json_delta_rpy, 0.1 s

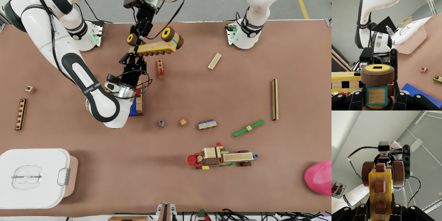R 317 -101 319, -90 32 30, 4 -63 78, 32. L 265 -123 307, 91 -32 -27, -42 -71 -56, 43. Camera 830 28 933, -35 -2 -94, 0 100 -2

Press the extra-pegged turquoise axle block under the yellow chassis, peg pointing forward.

{"right": {"grip": 0.00}, "left": {"grip": 0.03}}
